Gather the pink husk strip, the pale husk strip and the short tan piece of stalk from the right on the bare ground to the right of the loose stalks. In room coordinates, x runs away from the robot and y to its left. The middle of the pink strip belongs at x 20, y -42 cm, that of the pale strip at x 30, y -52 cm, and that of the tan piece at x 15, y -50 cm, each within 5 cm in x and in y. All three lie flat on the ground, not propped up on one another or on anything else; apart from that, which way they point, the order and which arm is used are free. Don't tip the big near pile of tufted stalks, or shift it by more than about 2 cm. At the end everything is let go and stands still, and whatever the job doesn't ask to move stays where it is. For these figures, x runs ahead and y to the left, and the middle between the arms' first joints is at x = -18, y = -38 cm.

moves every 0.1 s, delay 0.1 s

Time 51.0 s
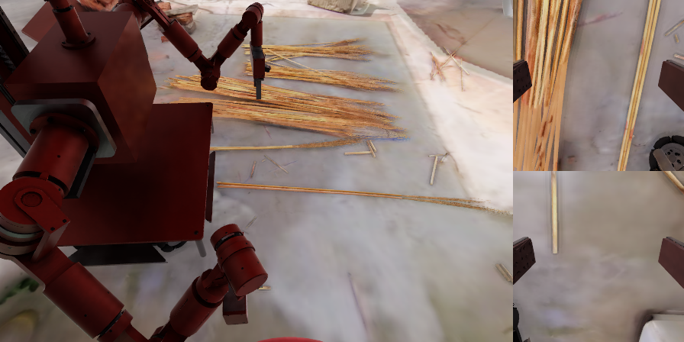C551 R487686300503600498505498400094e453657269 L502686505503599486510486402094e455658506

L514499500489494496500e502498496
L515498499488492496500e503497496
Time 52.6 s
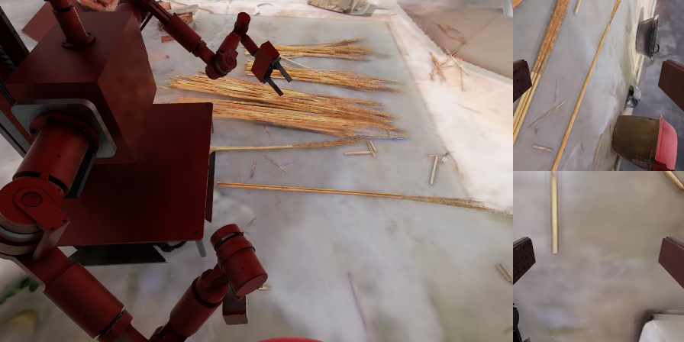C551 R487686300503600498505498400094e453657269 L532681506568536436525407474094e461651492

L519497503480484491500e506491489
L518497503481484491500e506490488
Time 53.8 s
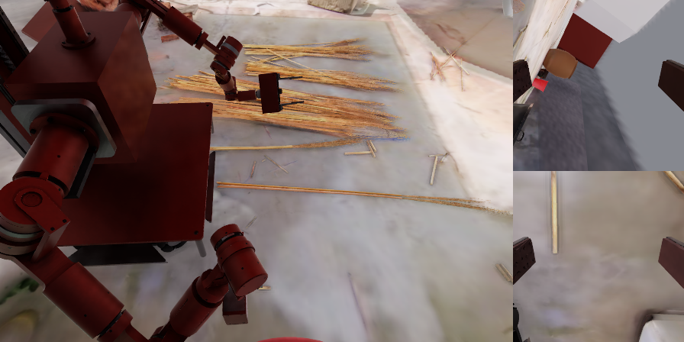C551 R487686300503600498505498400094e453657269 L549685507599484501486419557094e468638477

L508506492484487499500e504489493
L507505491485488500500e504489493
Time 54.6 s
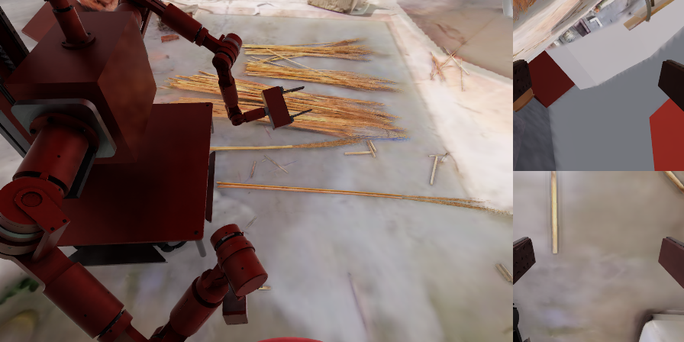C551 R487686300503600498505498400094e453657269 L553691499593494536467445576094e471630472

L504501492492495501500e502494497
L503500494494497500500e502494498
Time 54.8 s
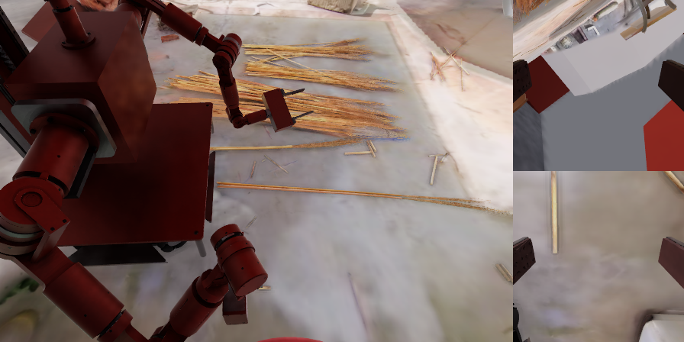C551 R487686300503600498505498400094e453657269 L554692497592497540464449578094e472628472

L503500495496498500500e501497499
L502500497497498500500e501498499
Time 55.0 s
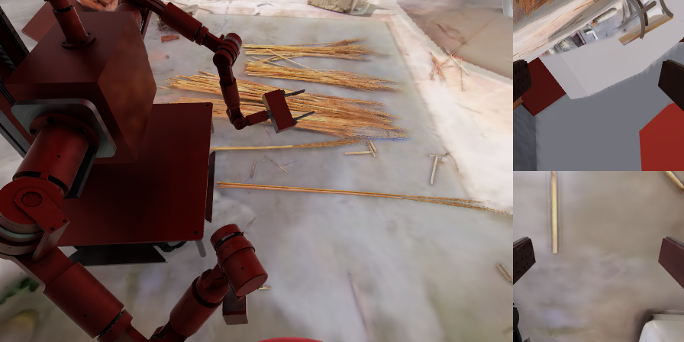C551 R487686300503600498505498400094e453657269 L554692496591499541464451579094e472628472

L501499499e500499499
L501498500
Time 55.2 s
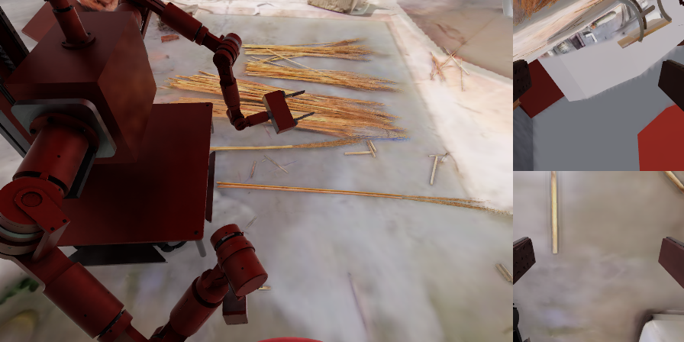C551 R487686300503600498505498400094e453657269 L554692496591499542463451579094e472627471

L502499500
L502499500
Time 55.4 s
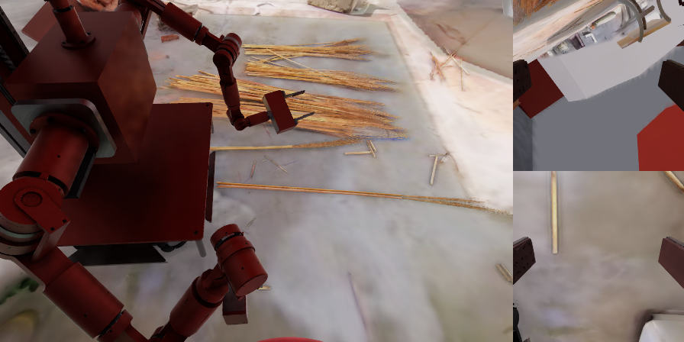C551 R487686300503600498505498400094e453657269 L554692496591499542463452579094e472627471

L501498499
hold
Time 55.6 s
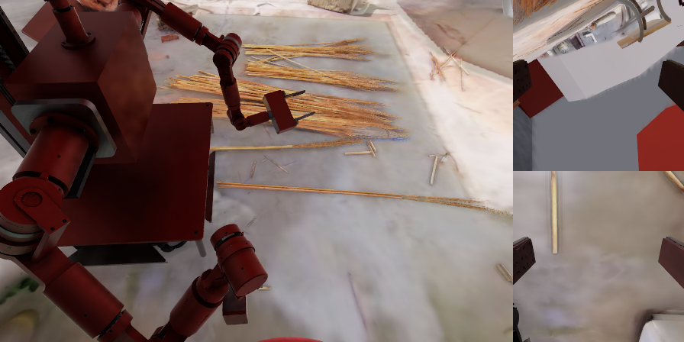C551 R487686300503600498505498400094e453657269 L554692496591499542462452579094e472626471

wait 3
L492505494493496503500
L483510487486492507500
L478512482482489509493
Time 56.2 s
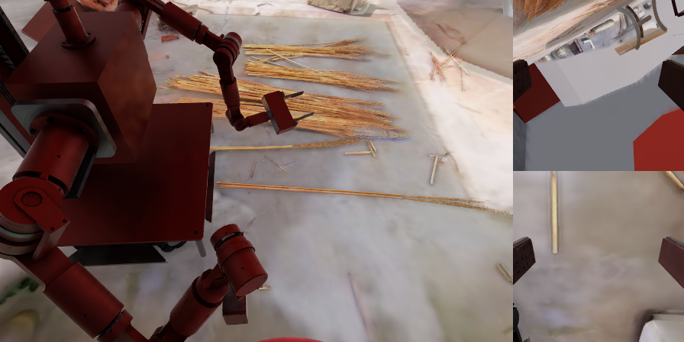C551 R487686300503600498505498400094e453657269 L551694494588508547460458581094e473622469

L476513480480487510493e510473504
L475513478479486510492e511475513
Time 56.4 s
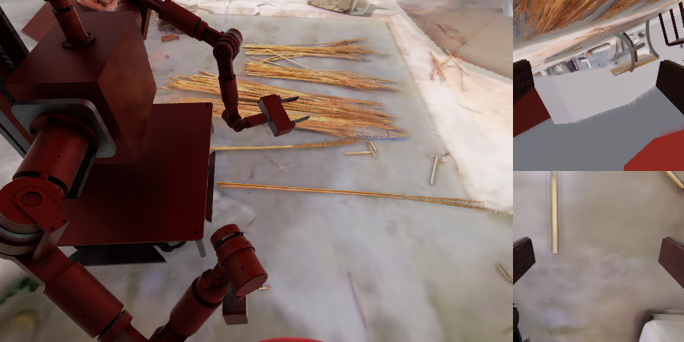C551 R487686300503600498505498400094e453657269 L545697488582523553455468583089e474617469

L475513480478486510494
L474514479478487511493
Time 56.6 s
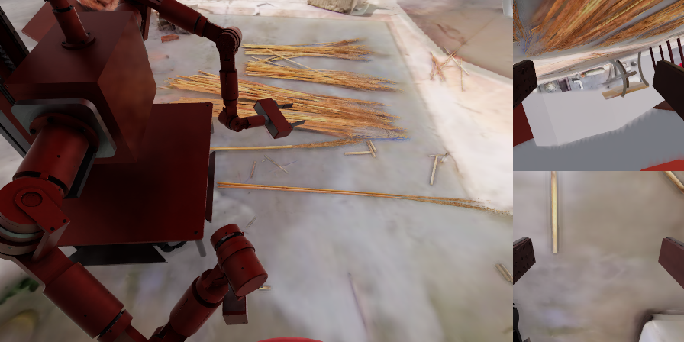C551 R487686300503600498505498400094e453657269 L538701483571542557447479582083e477610471

L474514479479487511494
L474514479479486510492e508492526
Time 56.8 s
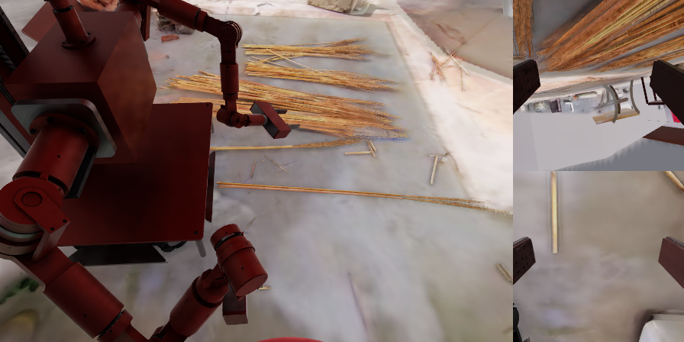C551 R487686300503600498505498400094e453657269 L533704480563554556442485580080e478607473

L474513479479486510494e509498533
L473515481479486511493
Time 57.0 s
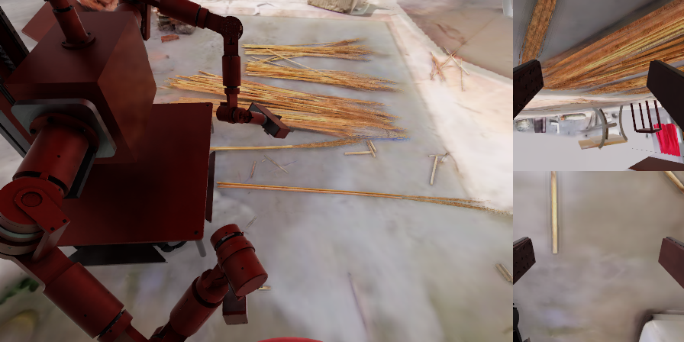C551 R487686300503600498505498400094e453657269 L528707475553567553434493575075e479605478

L474514479479487510494
L474514479479487510493e504505534
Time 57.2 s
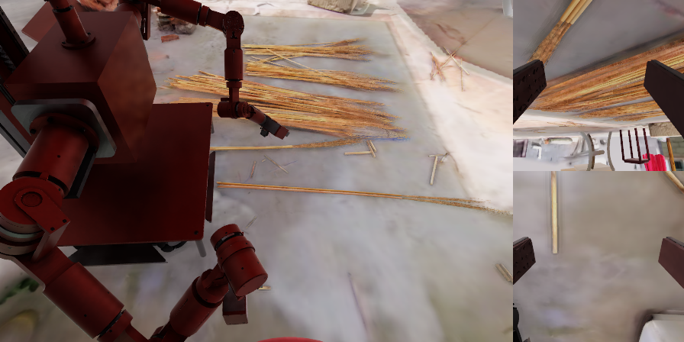C551 R487686300503600498505498400094e453657269 L521710470541579545427499569071e481605485

L474514479479486511494e502513539
L474514479479486511493
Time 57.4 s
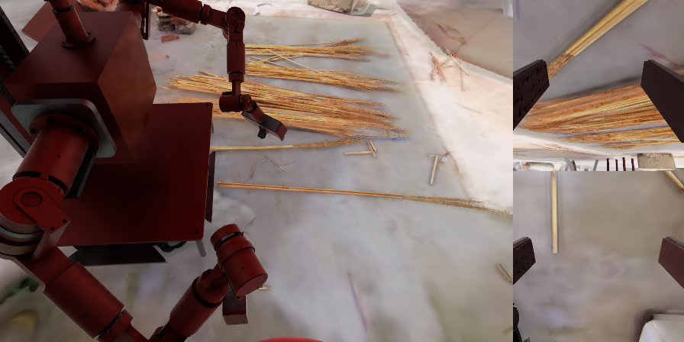C551 R487686300503600498505498400094e453657269 L514714464527590533419504558065e481607493

L474514479479487510494
L474514479478486510492e496514536
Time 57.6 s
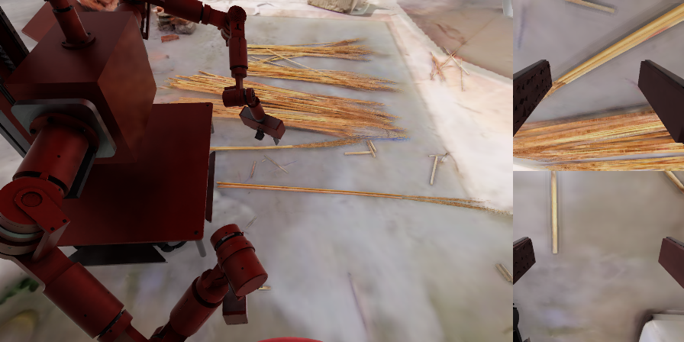C551 R487686300503600498505498400094e453657269 L508717459517597520413506549060e481609501

L473514478478486511494e494516536
L474514479479486511493
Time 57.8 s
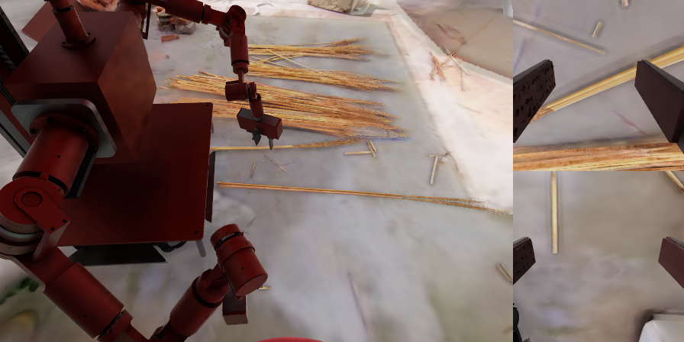C551 R487686300503600498505498400094e453657269 L502720455507600505408505538056e480612508

L474514479479487511494
L477512482482489509494
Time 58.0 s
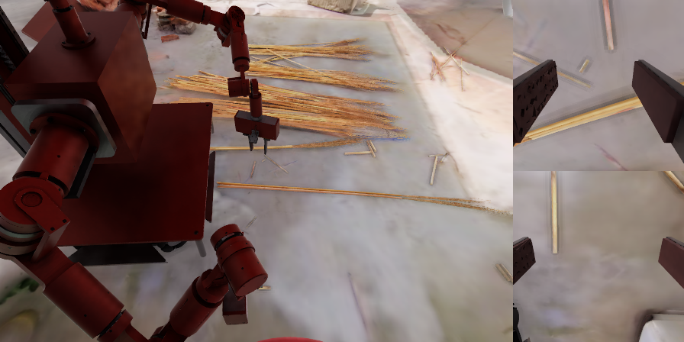C551 R487686300503600498505498400094e453657269 L498722451501600493405503531053e478615513

L481509486486490507500e495503517
L490505492493495504500e499496506
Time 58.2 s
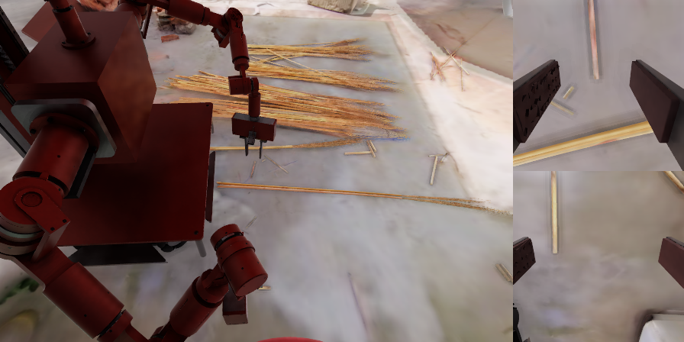C551 R487686300503600498505498400094e453657269 L493725447496598481403500523050e477617517

hold
hold
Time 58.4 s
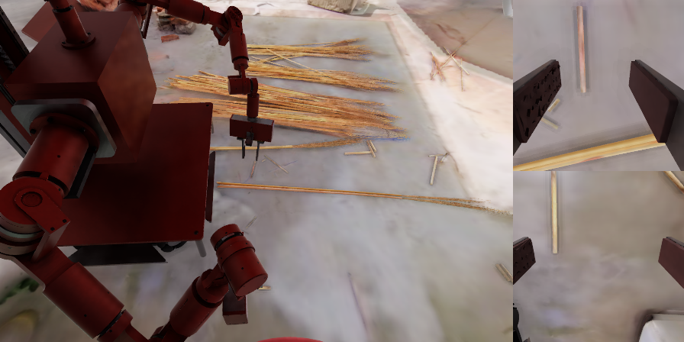C551 R487686300503600498505498400094e453657269 L492725447495598480402499522049e477616518

hold
hold
L504510494504499499477
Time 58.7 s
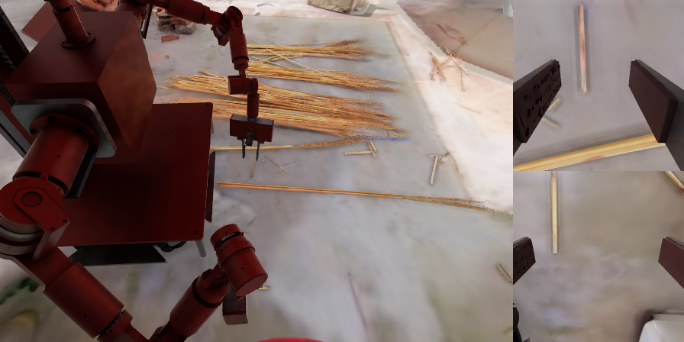C551 R487686300503600498505498400094e453657269 L492725447495598480402499522049e477617516

L507521488509498498477
L505523488507499499490
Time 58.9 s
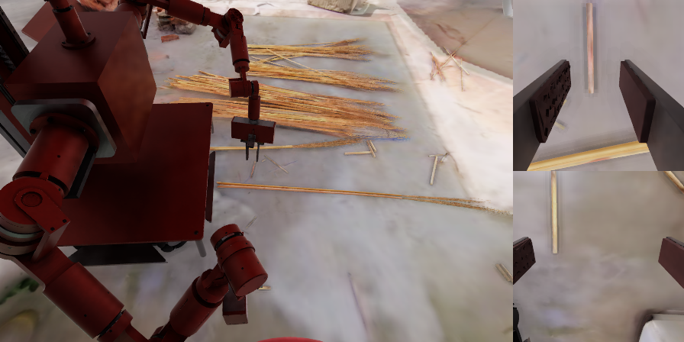C551 R487686300503600498505498400094e453657269 L495729445497599487402500520029e478619511

L502523491504500500500e503508471
L501516495e502501481
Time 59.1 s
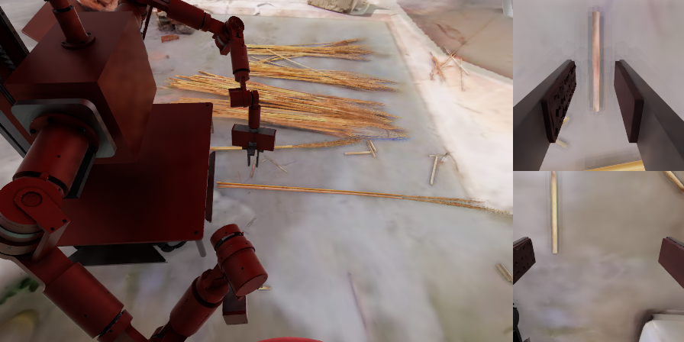C551 R487686300503600498505498400094e453657269 L495735443497600490402499520026e479621504

L501509497
L500506499
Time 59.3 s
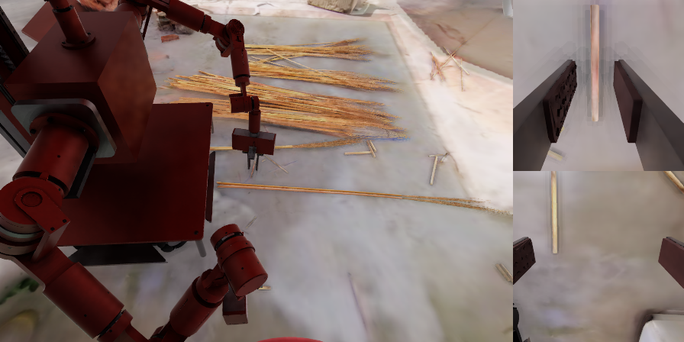C551 R487686300503600498505498400094e453657269 L496736443498600490402499520026e479621502

L499505500
L500503500
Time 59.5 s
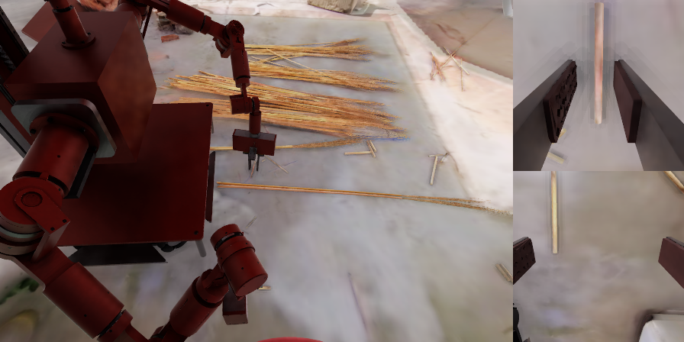C551 R487686300503600498505498400094e453657269 L496737443497600490402499520026e479622502

hold
hold
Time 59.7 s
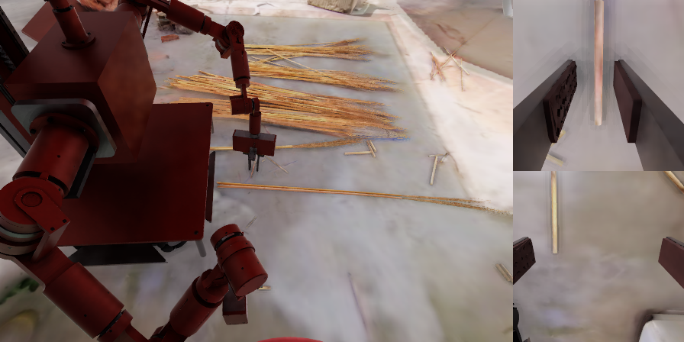C551 R487686300503600498505498400094e453657269 L496737443497600490402499520026e478622502

hold
L500500500500500500495
L500500500500500500495
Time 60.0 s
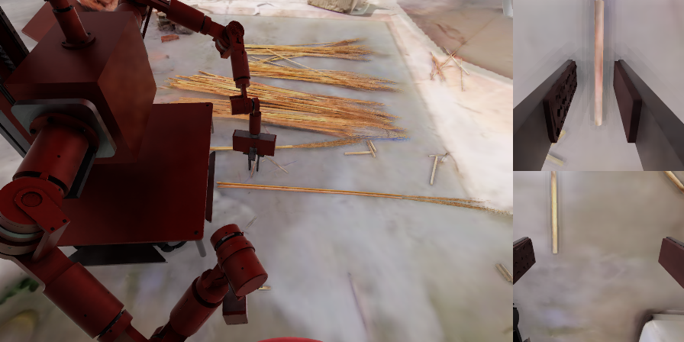C551 R487686300503600498505498400094e453657269 L496737443497600490402499520023e478622502

L500500500500500500493
L500500500500500500493
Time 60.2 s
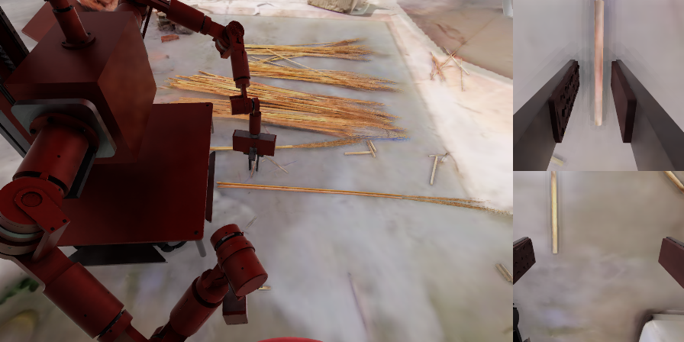C551 R487686300503600498505498400094e453657269 L496737443497600490402499520019e478622502

L500500500500500500493
L500500500500500500493
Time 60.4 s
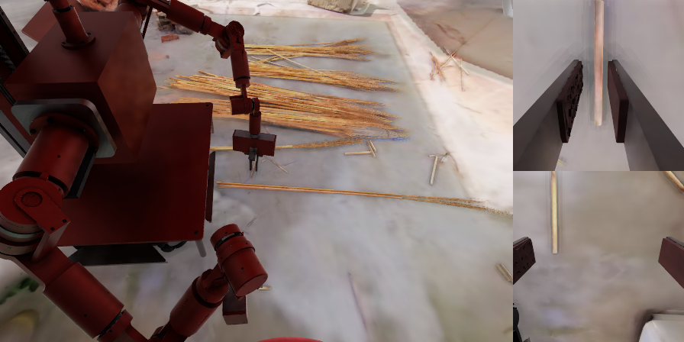C551 R487686300503600498505498400094e453657269 L496737443497600490402499520014e478622502

L500500500500500500495
L500500500500500500495
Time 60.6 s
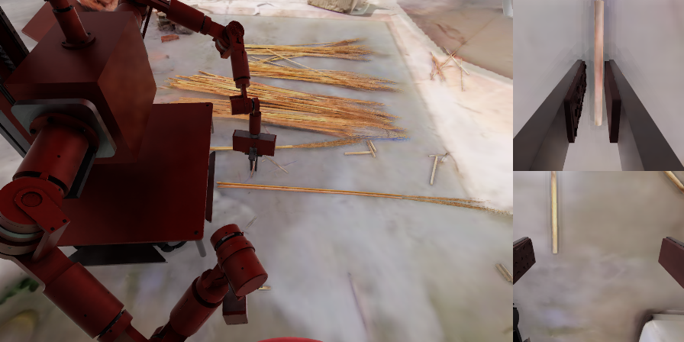C551 R487686300503600498505498400094e453657269 L496737443497600490402499520009e478622502

L500500499500500500495
L500500500500500500495
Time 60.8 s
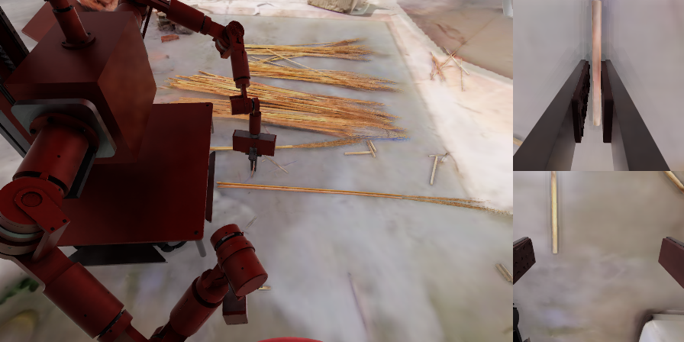C551 R487686300503600498505498400094e453657269 L496737443498600490402499520005e478622502

hold
hold
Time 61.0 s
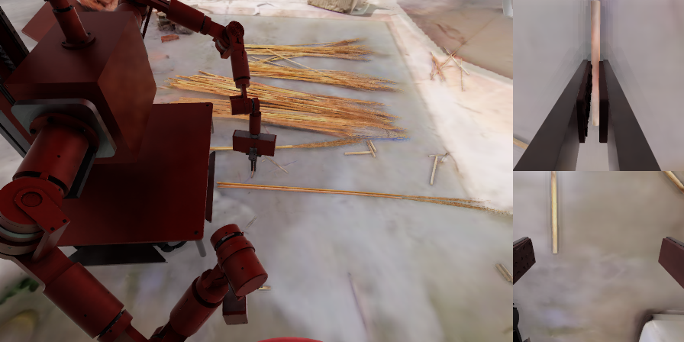C551 R487686300503600498505498400094e453657269 L496737443498600490402499520004e478622502

hold
hold
L500500500500500500507
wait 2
